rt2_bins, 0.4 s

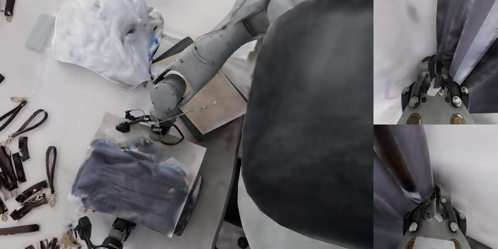R 349 -7 9, 8 70 -71, -8 -71 -70, 0. L 366 179 8, -5 -71 -70, -4 -70 71, 0. Camera 217 62 944, 6 -21 -98, -96 -27 0

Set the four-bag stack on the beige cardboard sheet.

0 127 129 133 128 128 128 255 127 126 132 127 128 128 255
